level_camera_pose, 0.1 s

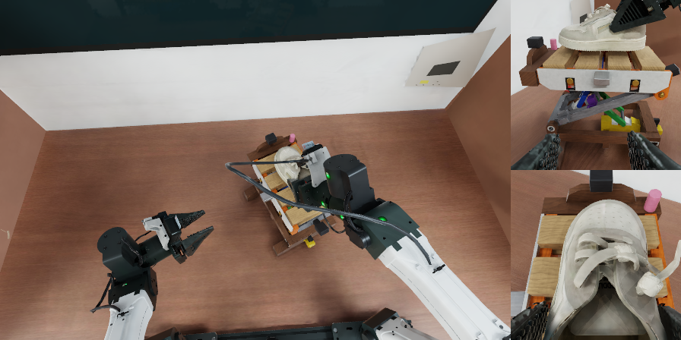R 112 587 303, -35 62 70, 89 1 45, 63. L -128 625 203, 85 4 53, 53 0 -85, 43. Camera 865, -1 88 48, 100 1 0
R528647326465562570589501545063 L468656301585504553553500415043

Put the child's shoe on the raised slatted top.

R528650326465563569589501545022 L468656301585504553553501415043
